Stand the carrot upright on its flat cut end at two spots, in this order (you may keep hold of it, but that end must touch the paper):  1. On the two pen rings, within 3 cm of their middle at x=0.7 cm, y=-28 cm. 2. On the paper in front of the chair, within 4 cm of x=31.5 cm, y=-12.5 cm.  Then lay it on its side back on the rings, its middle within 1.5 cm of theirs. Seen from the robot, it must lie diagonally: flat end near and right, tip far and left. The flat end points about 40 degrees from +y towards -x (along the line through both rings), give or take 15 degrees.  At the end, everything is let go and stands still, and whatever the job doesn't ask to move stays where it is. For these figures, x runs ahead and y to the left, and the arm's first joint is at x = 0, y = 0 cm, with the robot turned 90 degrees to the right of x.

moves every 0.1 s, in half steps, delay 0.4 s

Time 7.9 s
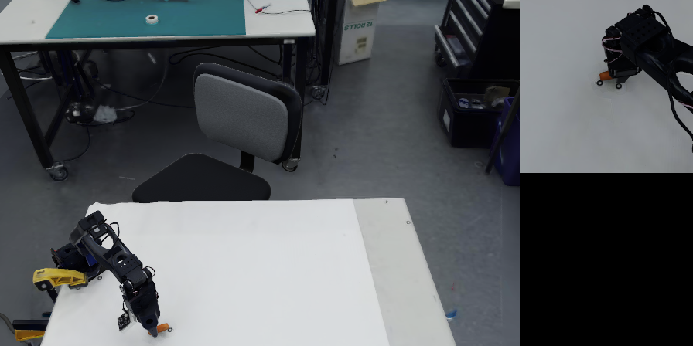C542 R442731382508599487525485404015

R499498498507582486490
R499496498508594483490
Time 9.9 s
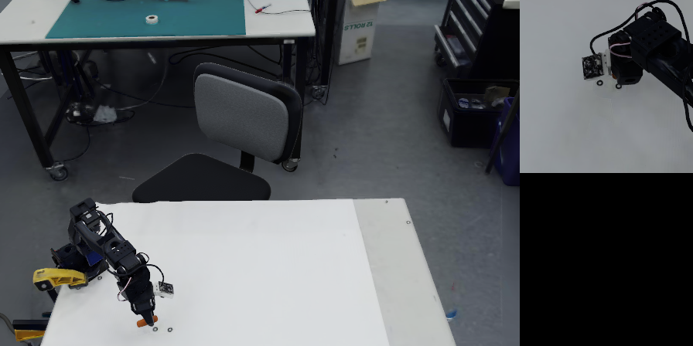C542 R441726382513598483498517599014

R503500501490520482490
R503496501486518476490
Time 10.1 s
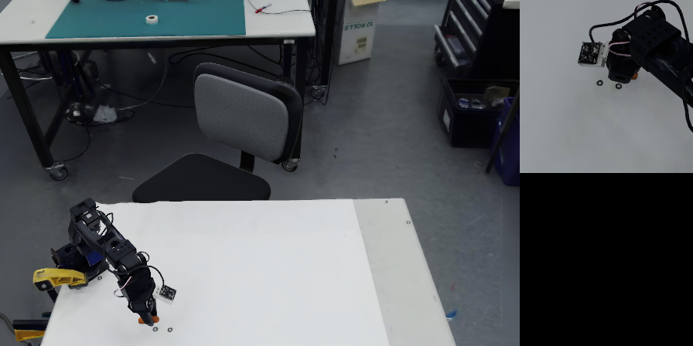C542 R441726382513598483519515597014

R504496499484518472490
R503496501483518471490
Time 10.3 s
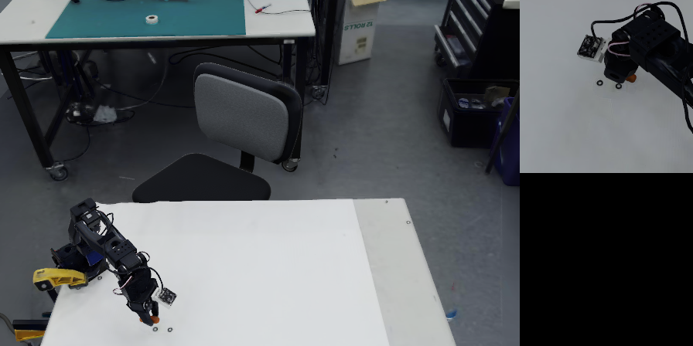C542 R441726382514597482534512593014

R506496501484514470490
R506496501484514470490
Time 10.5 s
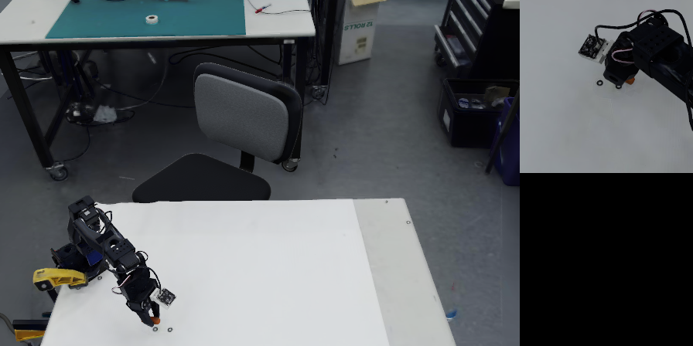C542 R442727382522594475543514589014

R504496499484512470490
R504498499484510470490
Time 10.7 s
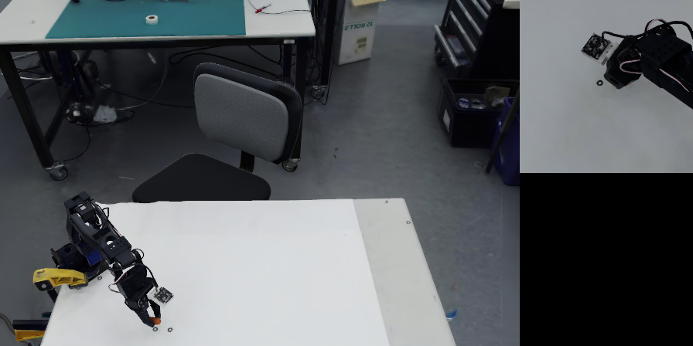C542 R442726382528591469549514586014

R506498501484510470490
R506500501487508470490
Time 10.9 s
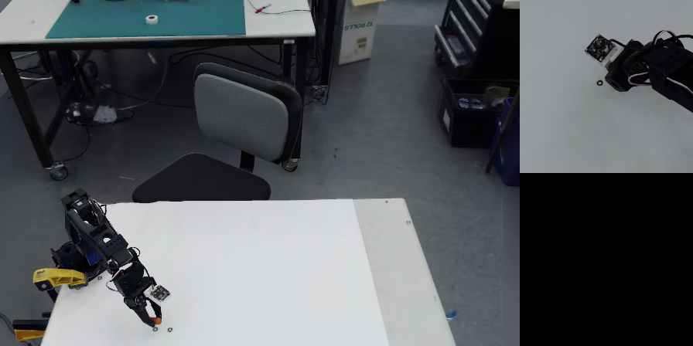C542 R443726381536585462555513582014

R506498501484506470490
R506500501484504470490
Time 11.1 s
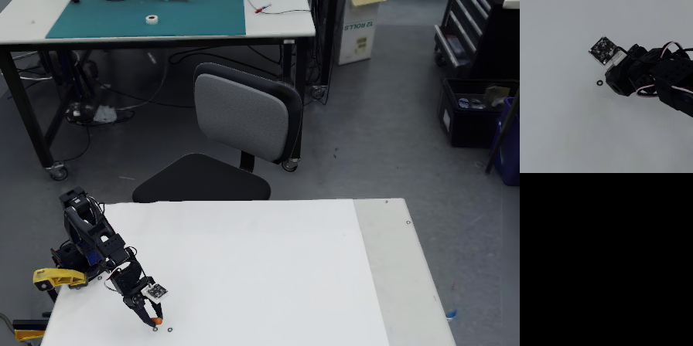C542 R444726381546576453561512579014

R502506503488504475490
R502508503488502475490
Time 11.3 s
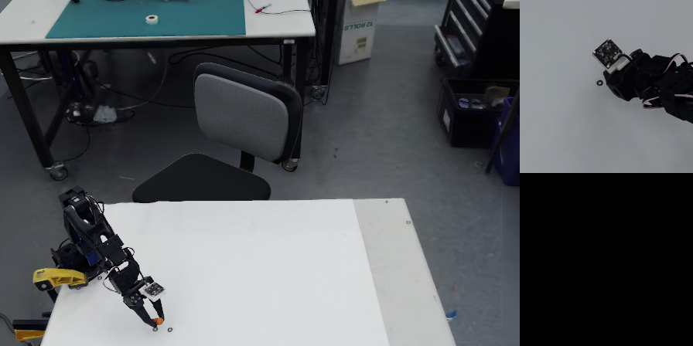C542 R445725381551569449563510577014

R501508504488502475490
R501510504488502475490
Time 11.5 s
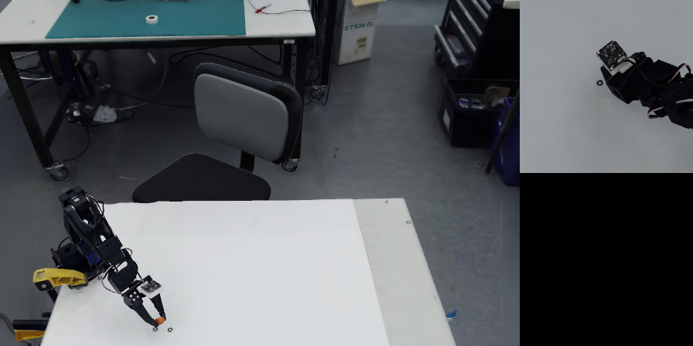C542 R446723380560554442566506575014

R499508503486500476490
R498512504485500478490
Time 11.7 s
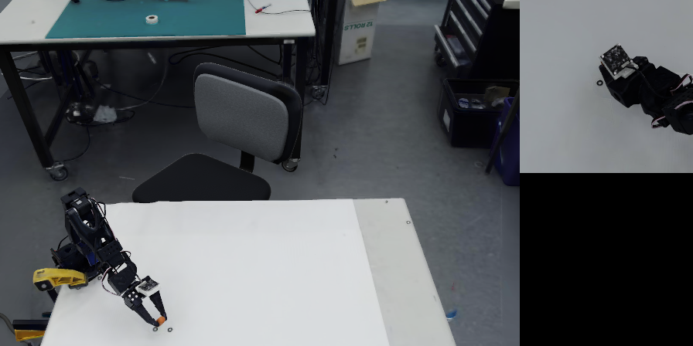C542 R447723380565543438567504574014

R499510503487500480490
R501508502489500483490
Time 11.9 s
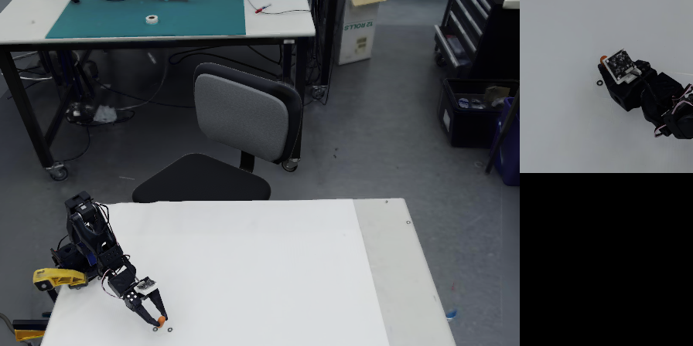C542 R447723380568534436568502573014

R501504502494500487490
R500506500498500494490
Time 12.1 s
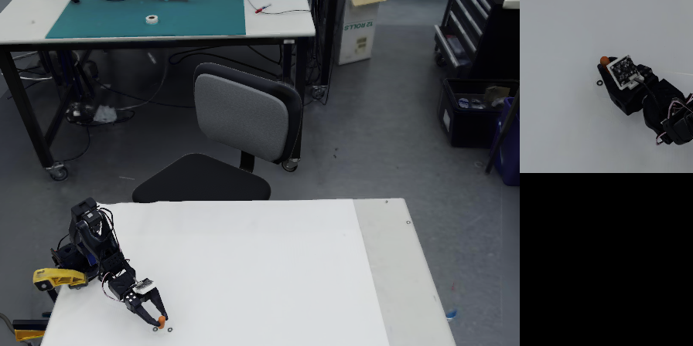C542 R446724380572521433568501573014

hold
R502502499
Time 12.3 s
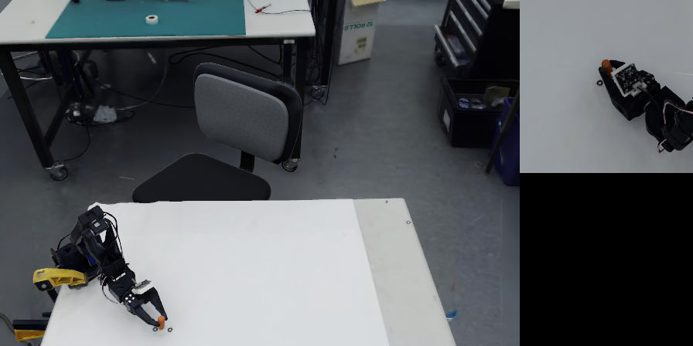C542 R446724380573515433568500573014

R500502500
hold
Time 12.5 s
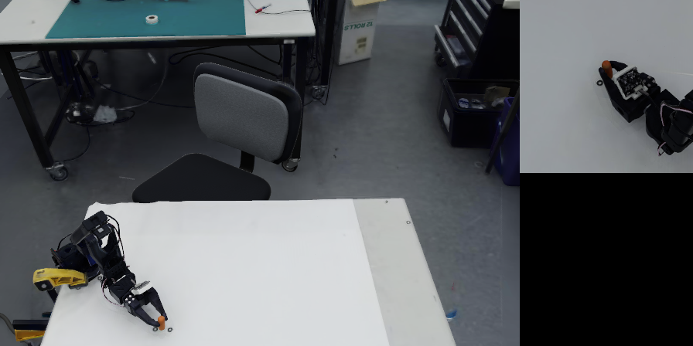C542 R446725381573511433568499573014

hold
hold
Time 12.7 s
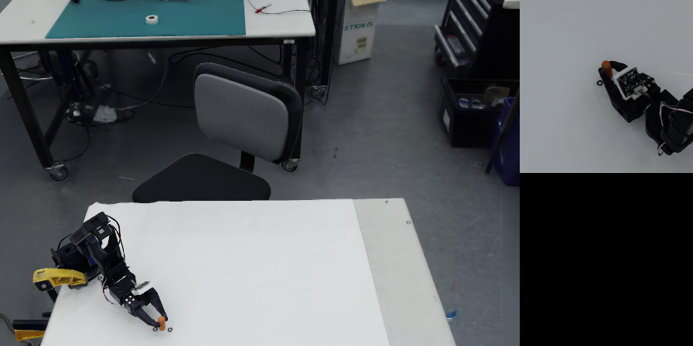C542 R446725380573511433568499573014

R500508500
R502512499
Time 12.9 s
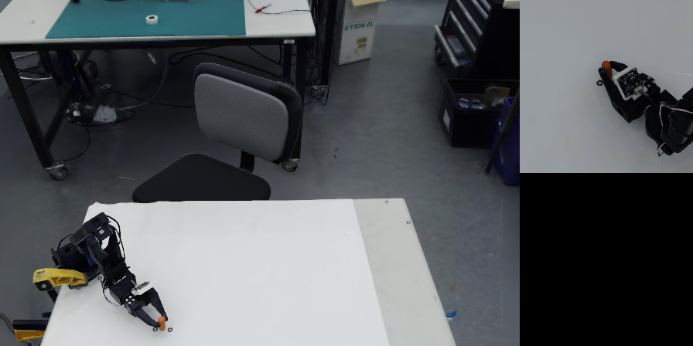C542 R446725381573511433568499573014

R500510500
R500510500
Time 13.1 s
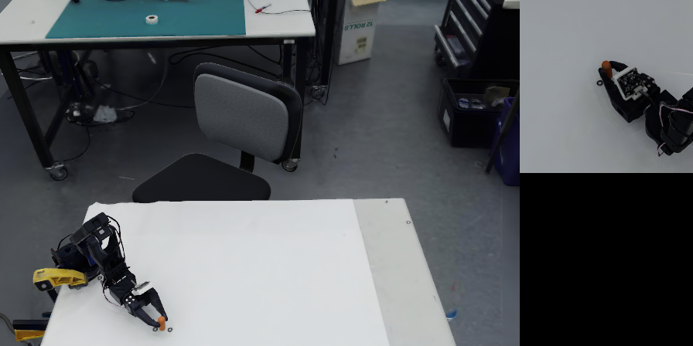C542 R446725381573511433568499573014

R500512500
R501514502
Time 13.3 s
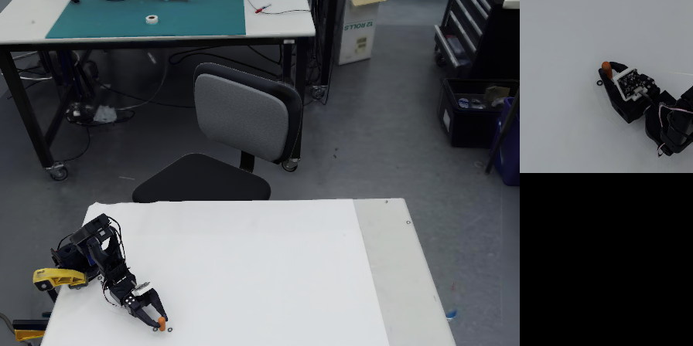C542 R446726380573511433568499574014

R500512500
R500508500
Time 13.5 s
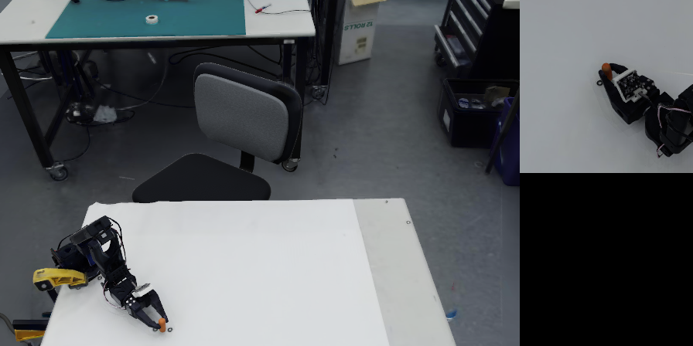C542 R446727381573511433568499574014

R500508500
R501506502
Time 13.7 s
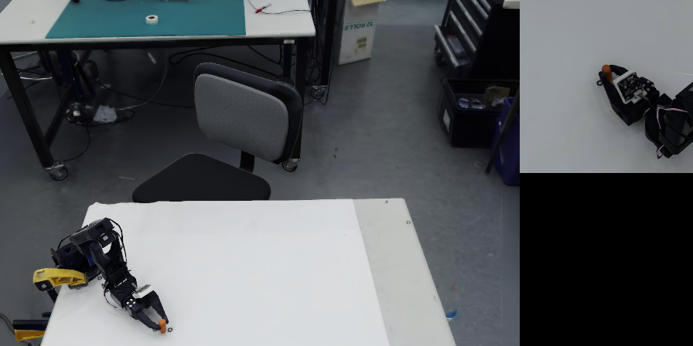C542 R446728381573511433568499574014

R498506501
R498506501
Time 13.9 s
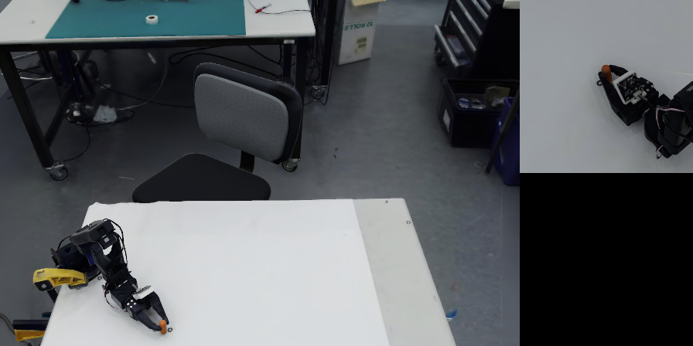C542 R447728380573509433568499574014

R498506501
R498506501
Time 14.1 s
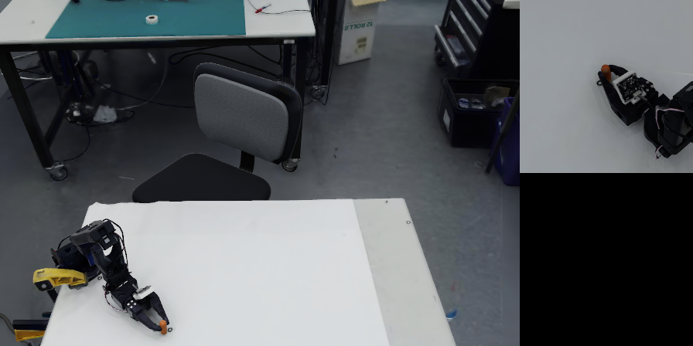C542 R447728380573509433568499574014

R498506501
R498504501
R498504501
R499506503
R498506501
R499506503
R498506501
R498496501
R498486501
R508474509503496501490
R520468515500490500490
R537472533499482498490
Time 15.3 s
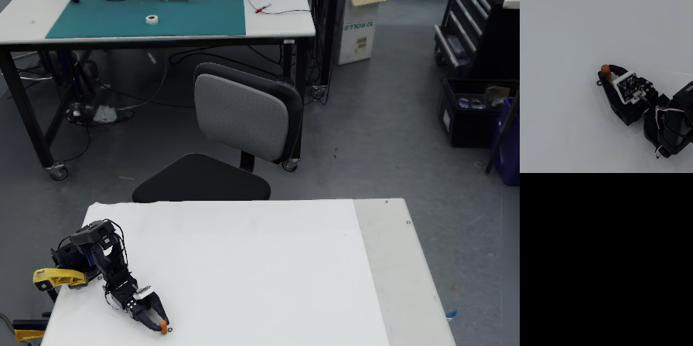C542 R447728380573509433568499574014

R548480547501474497490
R535488537500482500490
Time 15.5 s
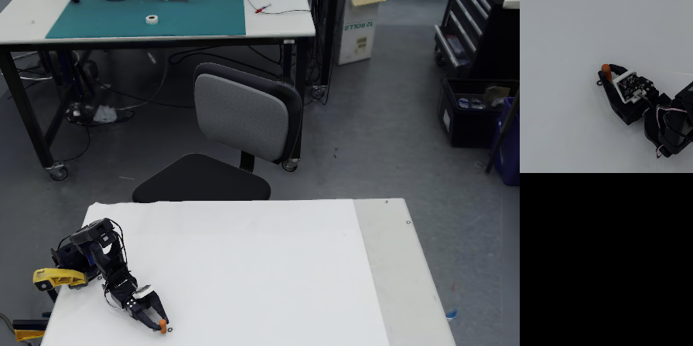C542 R447726381574510433567499574014

R533492538500480500490
R541494550500476500490
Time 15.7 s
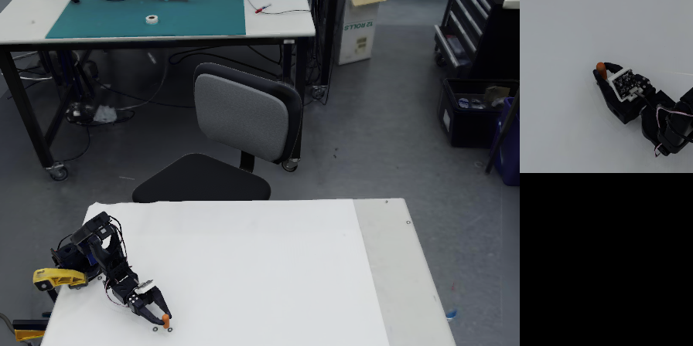C542 R451723383578509438563499578014

R545494556499472498490
R542492559499474496490
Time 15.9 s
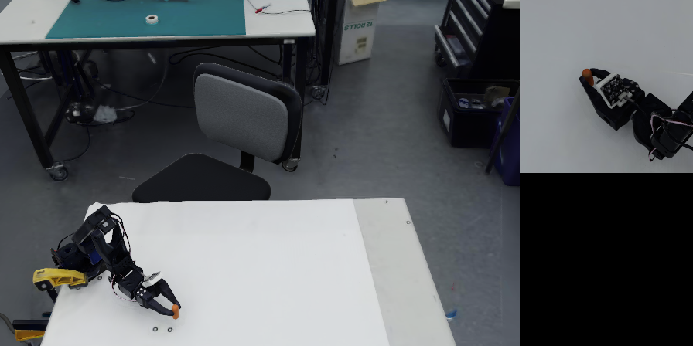C542 R455722388582509444556499583014

R540494562501472497490
R540496562502474499490
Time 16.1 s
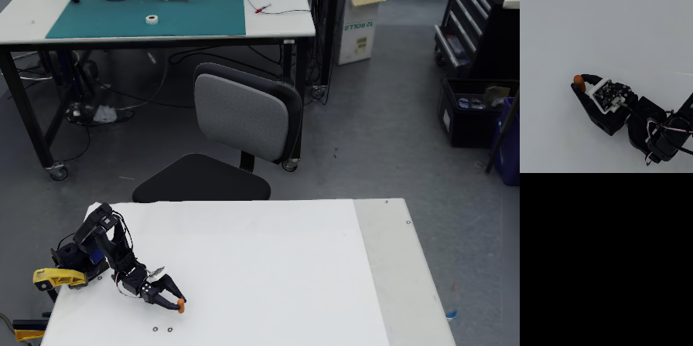C542 R458723393586512451549499587014

R535494566501474497490
R531496571499472498490
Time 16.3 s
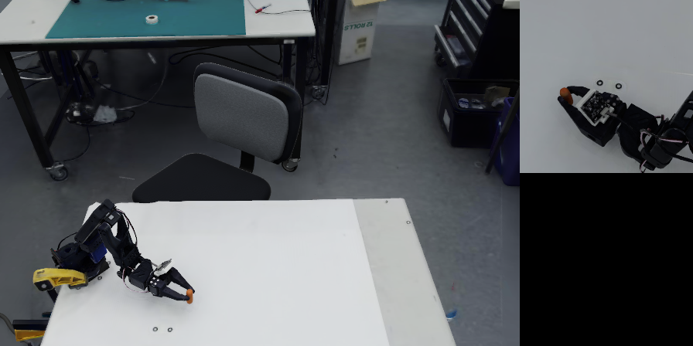C542 R463722399591510459541499591014

R528500570500472500490
R525496570499474498490
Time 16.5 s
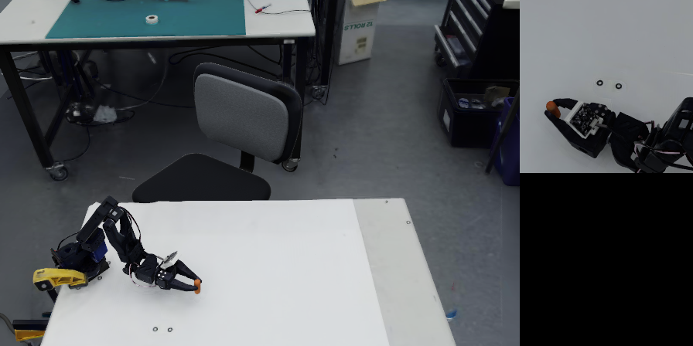C542 R466722404594510466534499594014

R519500571500474500490
R518502573501474502490
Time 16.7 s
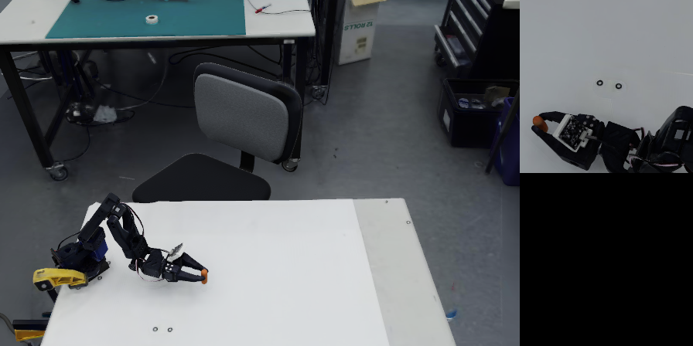C542 R470722412597510478522499597014

R510504547501484502490
R505502547501484502490
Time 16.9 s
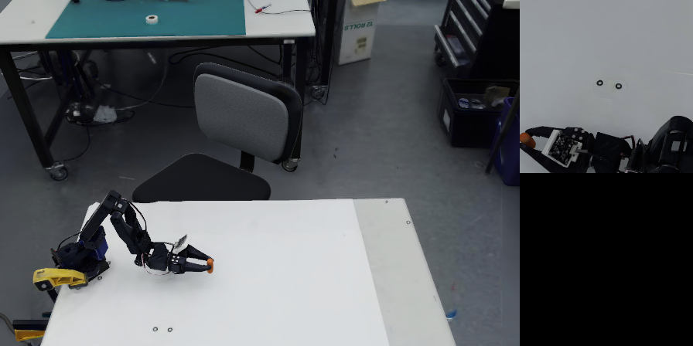C542 R472721418598509485515499599014

R506500563500478500490
R505500576500474500490
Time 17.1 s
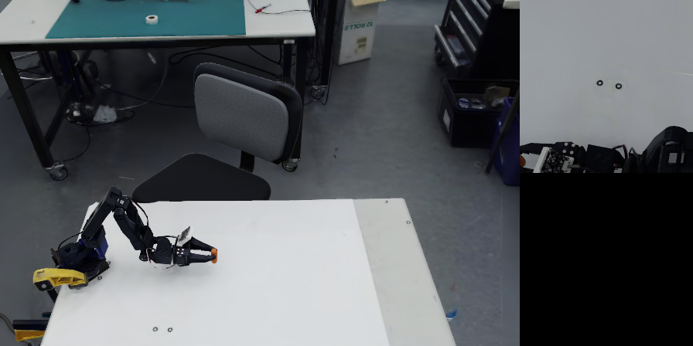C542 R474721425599509494506499600014

R504502548501484502490
R498502547501484502490
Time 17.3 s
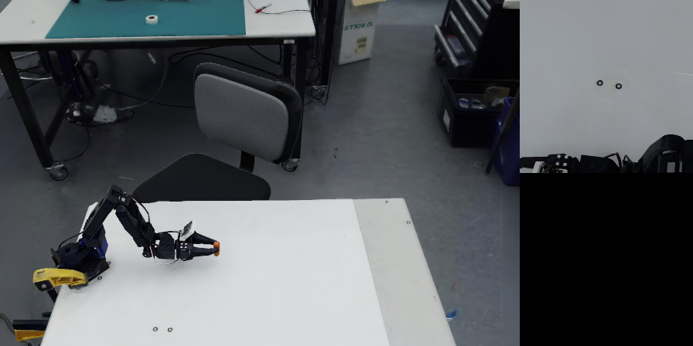C542 R475721431600509501499499600014

R496504563501478502490
R495504575501474502490
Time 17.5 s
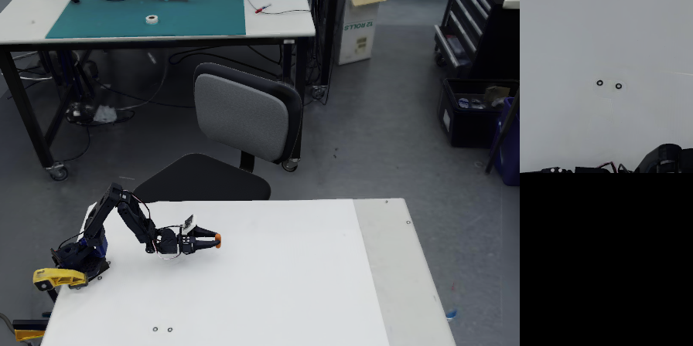C542 R476721439599508511489499599014

R496502548501484502490
R492506546501484502490
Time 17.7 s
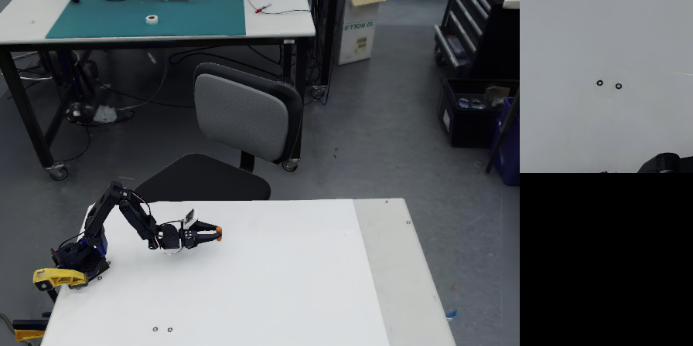C542 R476721442599508514486499599014

R491508552501482502490
R490510553500482500490
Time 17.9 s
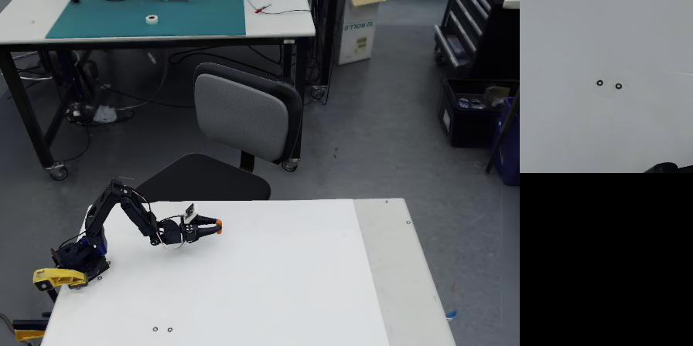C542 R475721451597508525475499597014

R493506529500490500490
R495512521501492502490
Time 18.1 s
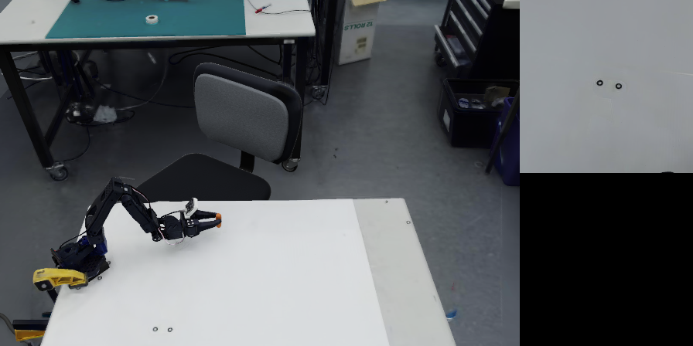C542 R475721455595508529471499596014

R496514522501492502490
R494514523500492500490
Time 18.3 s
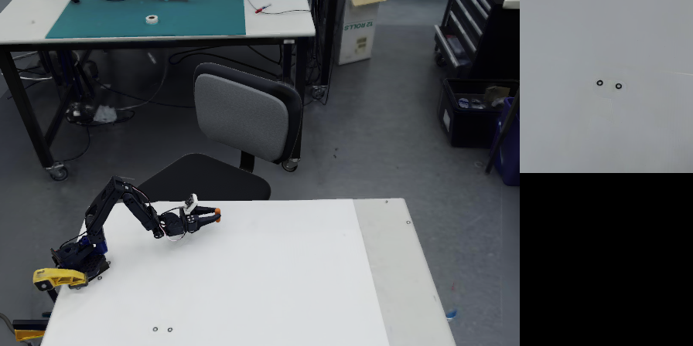C542 R474722459594508534466499594014

R496508515
R497512507
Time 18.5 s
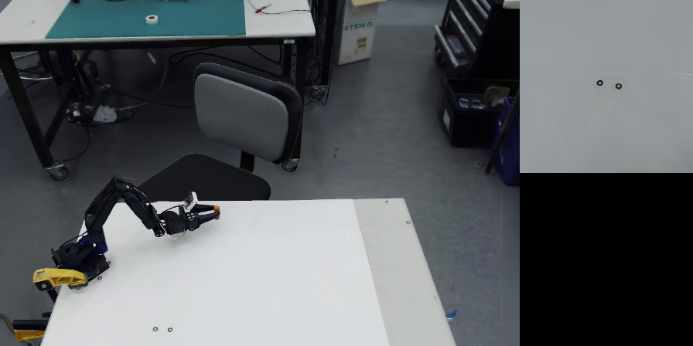C542 R473723462593509537463499593014

R499514503
R499514503
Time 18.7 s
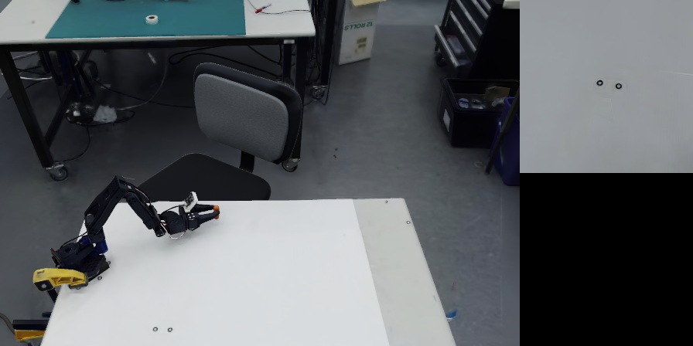C542 R473724464591510539461498592014

R499514503500498500490
R499510503
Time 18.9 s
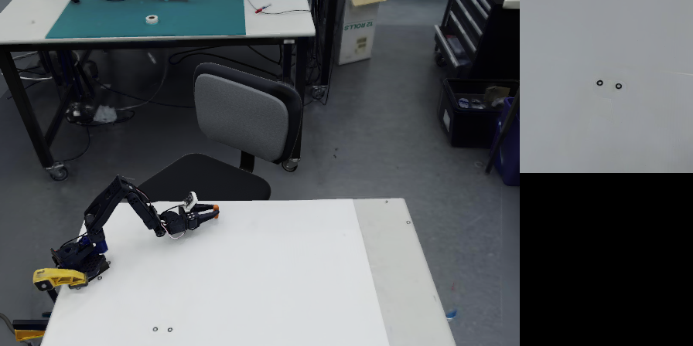C542 R472725465591509541459498591014

R499510503
R499508503
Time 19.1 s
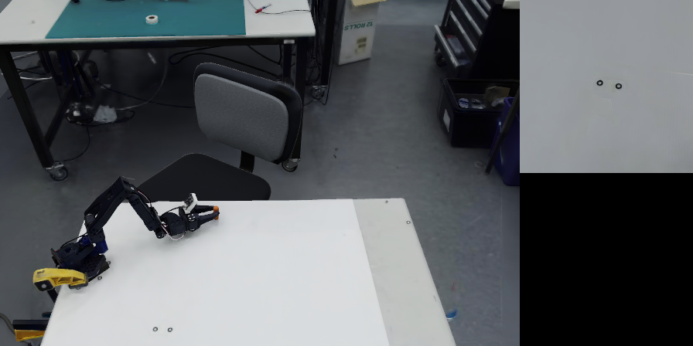C542 R472727465591510541459498591014

R498506501
R498506501
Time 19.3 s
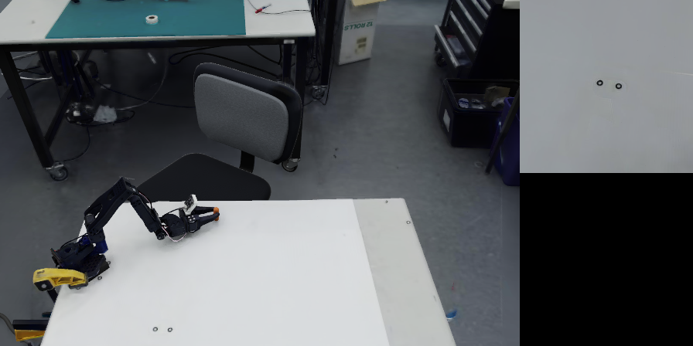C542 R472728465591509541459498591014

R497506499
R498506501
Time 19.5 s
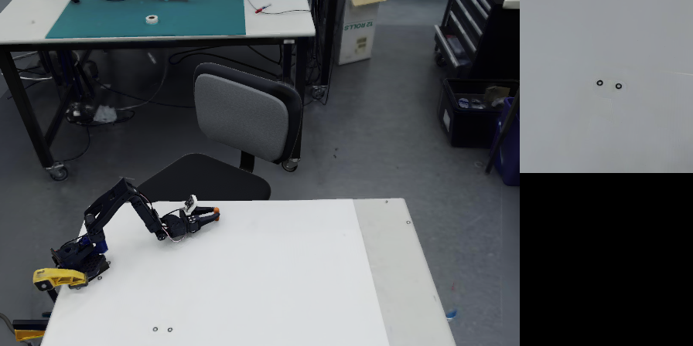C542 R473728465591508541459498591014

R498506501
R497506502
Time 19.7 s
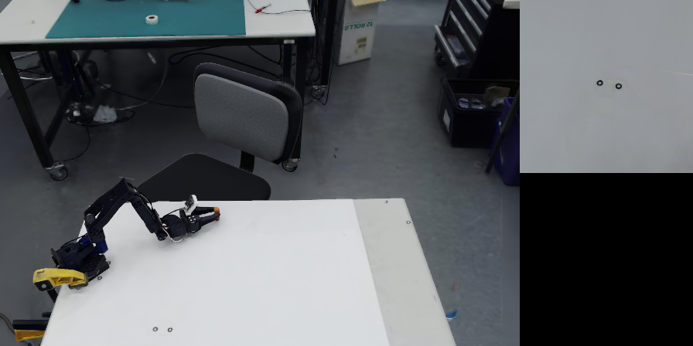C542 R473728465591508541459498591014

R497506499
R498504501
R498506501
R497506502
R497506499
R497504499
R497506499
R498504501
R498500501
R498496501
R501486497499500503490
R500480493498502504490
R507478478492508506490
R511482459486514512490
R514482438482520517490
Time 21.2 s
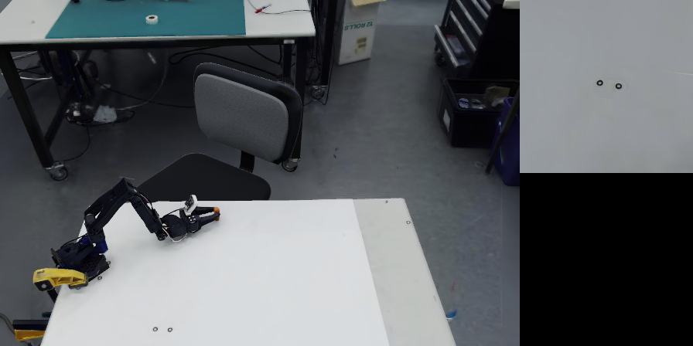C542 R473728465591509541459498591014

R516484427479524519490
R512488422478524522490
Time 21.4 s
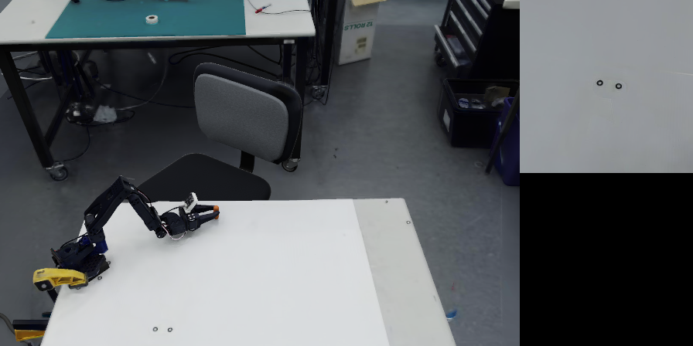C542 R472726465591511541459499591014

R510490421480522523490
R507492421482522524490
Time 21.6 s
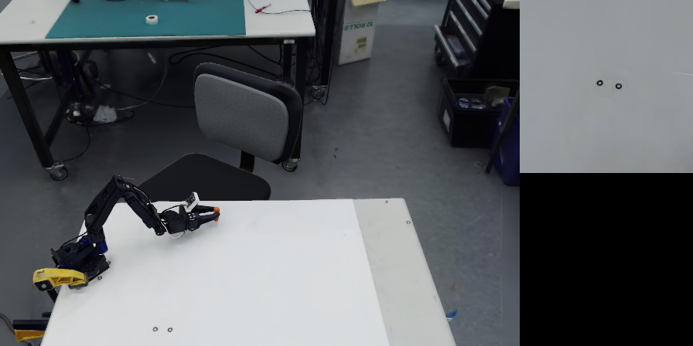C542 R474725460592522534465503594014

R502492421482522524490
R499492423484520523490
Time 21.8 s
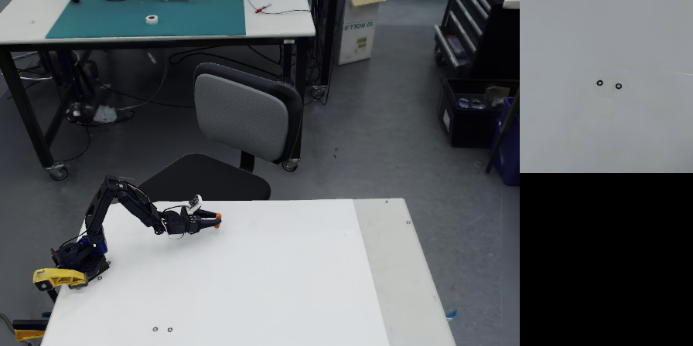C542 R475725454592530527470506595014

R499492423487520523490
R496490423488520525490
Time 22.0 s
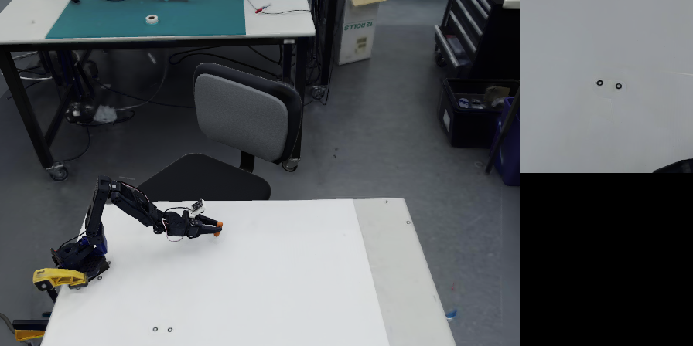C542 R475725445589544515478512597014

R493490425488518525490
R489490426491518526490
